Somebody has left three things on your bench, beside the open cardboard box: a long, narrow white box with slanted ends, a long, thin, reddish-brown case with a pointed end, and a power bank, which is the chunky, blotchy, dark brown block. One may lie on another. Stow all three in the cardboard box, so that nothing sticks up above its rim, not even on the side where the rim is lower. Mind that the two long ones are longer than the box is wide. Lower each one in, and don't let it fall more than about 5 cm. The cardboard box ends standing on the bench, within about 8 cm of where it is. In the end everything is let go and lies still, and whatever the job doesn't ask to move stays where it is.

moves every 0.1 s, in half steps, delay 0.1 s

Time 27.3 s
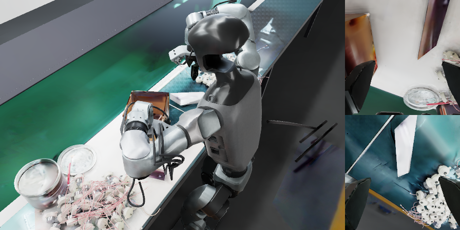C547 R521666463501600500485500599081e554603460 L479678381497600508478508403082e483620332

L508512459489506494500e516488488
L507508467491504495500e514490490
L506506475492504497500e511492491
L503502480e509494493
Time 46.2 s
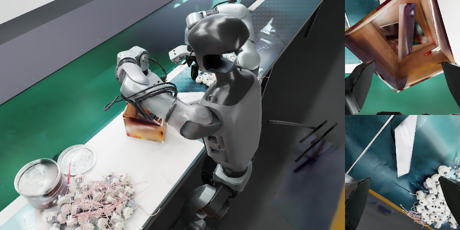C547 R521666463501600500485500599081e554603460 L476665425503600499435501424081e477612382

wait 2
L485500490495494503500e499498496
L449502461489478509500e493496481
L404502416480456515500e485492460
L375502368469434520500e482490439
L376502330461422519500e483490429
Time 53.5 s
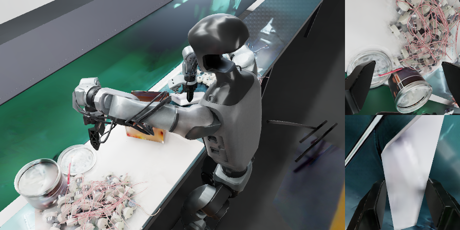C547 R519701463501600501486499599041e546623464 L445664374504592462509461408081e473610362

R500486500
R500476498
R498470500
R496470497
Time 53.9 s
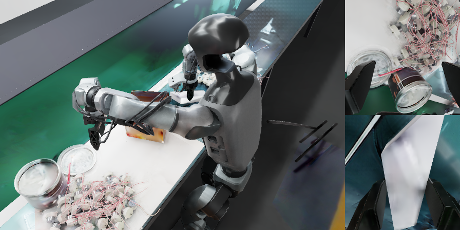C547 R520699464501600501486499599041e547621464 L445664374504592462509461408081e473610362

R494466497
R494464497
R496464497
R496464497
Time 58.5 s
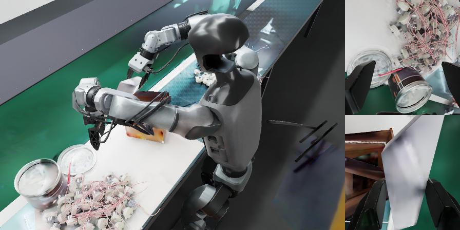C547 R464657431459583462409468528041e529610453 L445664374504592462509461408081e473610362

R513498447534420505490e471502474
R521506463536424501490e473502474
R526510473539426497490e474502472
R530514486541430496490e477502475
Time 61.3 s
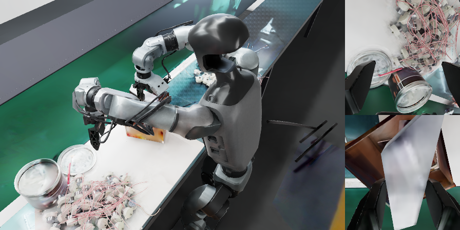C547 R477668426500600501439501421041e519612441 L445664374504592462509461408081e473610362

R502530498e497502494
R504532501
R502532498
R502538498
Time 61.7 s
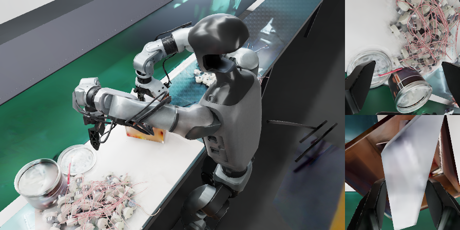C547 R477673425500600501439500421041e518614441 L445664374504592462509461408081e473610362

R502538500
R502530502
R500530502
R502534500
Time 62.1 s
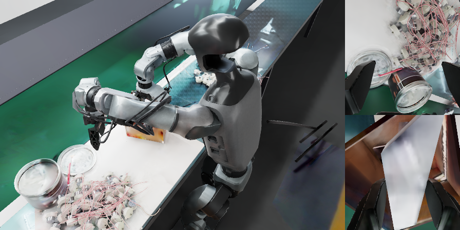C547 R477678425500600501439501420041e517616440 L445664374504592462509461408081e473610362

R502538500
R502538502
R500530502
R500530502
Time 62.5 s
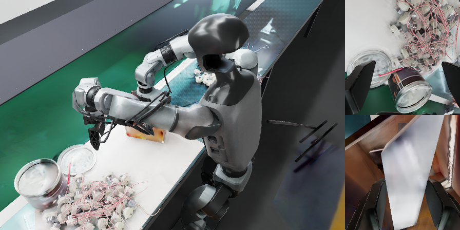C547 R477684425500600501439501420041e517619440 L445664374504592462509461408081e473610362

R502532500
R502526500
R502514502500500500514
R502506500500500500513
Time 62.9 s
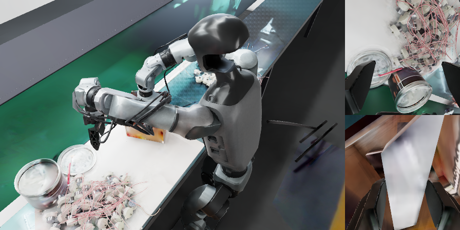C547 R477687426500600501439501421041e516621439 L445664374504592462509461408081e473610362

R504506501500500500511
R504506499
R504506499
R504506499
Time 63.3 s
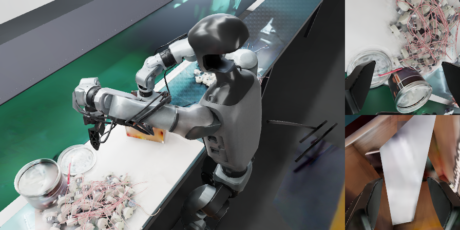C547 R477687426499600501439500421052e516621440 L445664374504592462509461408081e473610362

R504504499
R502490500
R500476500
R498466500
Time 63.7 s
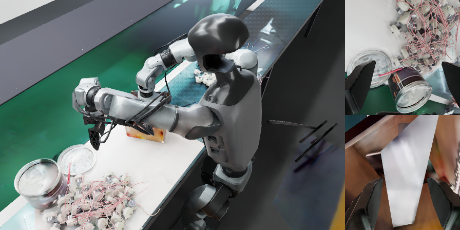C547 R478687426500600502439501421052e517621440 L445664374504592462509461408081e473610362

R499470494
R499470494
R499466494
R497462494
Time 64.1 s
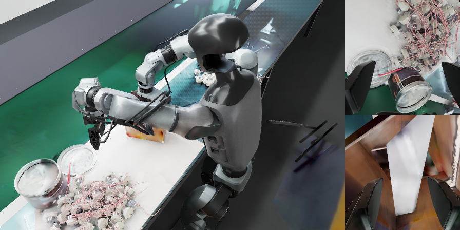C547 R478682427500600502439501421052e517618441 L445664374504592462509461408081e473610362

R499462492
R499462492
R499468492
R497468494
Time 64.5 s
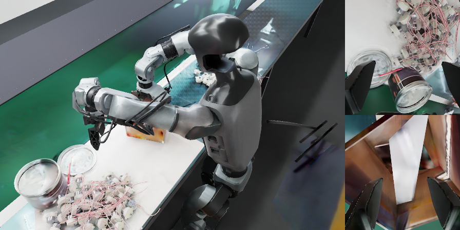C547 R478676427500600502439501421052e518615441 L445664374504592462509461408081e473610362

R497466494
R497460494
R497458495
R499460494
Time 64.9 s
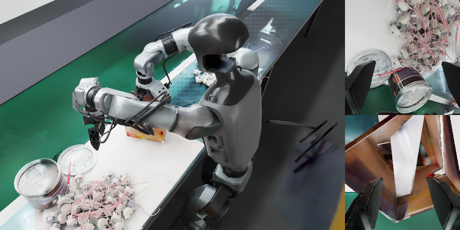C547 R478671426500600502439502421052e518612441 L445664374504592462509461408081e473610362

R499460494
R499464494
R497476494
R497486495
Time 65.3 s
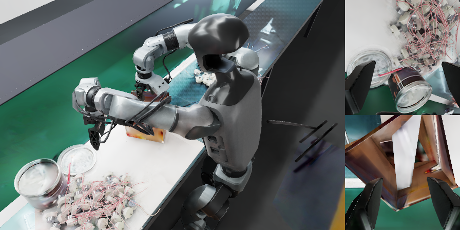C547 R478666426500600502439502421052e519610441 L445664374504592462509461408081e473610362

R497492495
R497492494
R497492494
R497492495
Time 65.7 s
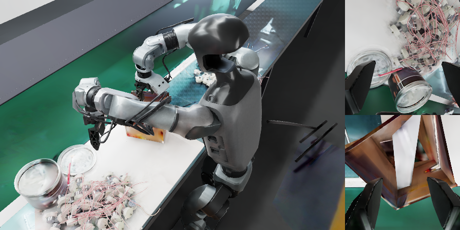C547 R478666426500600502439501421052e519610441 L445664374504592462509461408081e473610362

R496494497
R498496498
hold
hold
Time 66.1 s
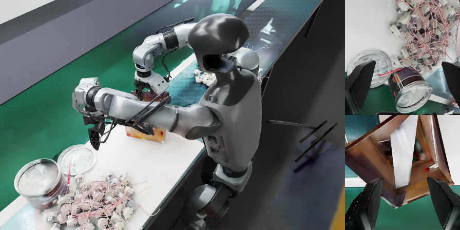C547 R477665426499600501439500421052e519610441 L445664374504592462509461408081e473610362

hold
hold
hold
hold
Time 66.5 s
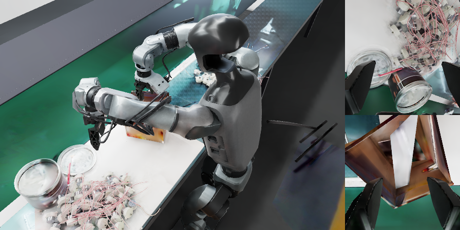C547 R477665426499600501439500421052e519609441 L445664374504592462509461408081e473610362

hold
hold
hold
hold
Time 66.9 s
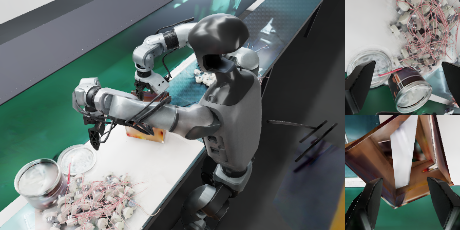C547 R478665426499600501439500421052e519609441 L445664374504592462509461408081e473610362

hold
hold
hold
hold
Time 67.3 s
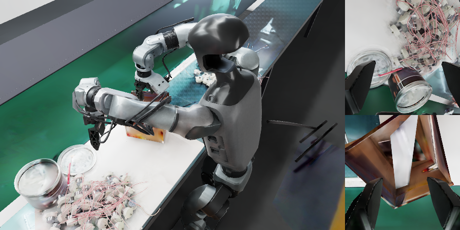C547 R478665426499600501439500421052e519609441 L445664374504592462509461408081e473610362

done
